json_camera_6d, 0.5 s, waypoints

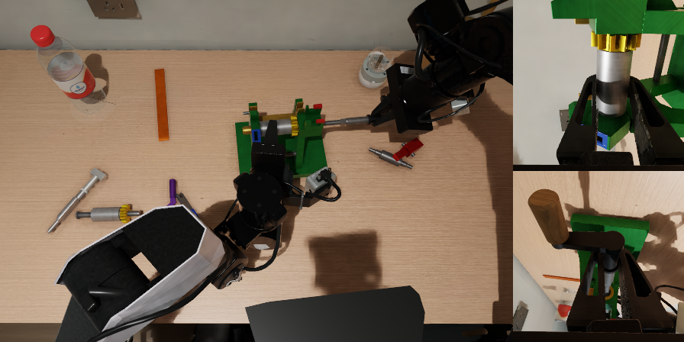R 203 -89 644, -36 25 90, 9 97 -23, 12. L 26 -65 640, 11 -85 52, 2 52 85, 25. Camera 683, 0 -37 -93
{"right": {"position": [0.203, -0.089, 0.644], "rotation": [0.926, 0.001, 0.377, 0.095, 0.967, -0.235], "gripper": 0.012}, "left": {"position": [0.026, -0.065, 0.640], "rotation": [0.994, 0.082, -0.077, 0.023, 0.521, 0.853], "gripper": 0.025}}

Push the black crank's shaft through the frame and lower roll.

{"right": {"position": [0.188, -0.087, 0.644], "rotation": [0.924, -0.002, 0.382, 0.100, 0.966, -0.238], "gripper": 0.000}, "left": {"position": [0.026, -0.066, 0.640], "rotation": [0.994, 0.082, -0.077, 0.023, 0.521, 0.853], "gripper": 0.000}}
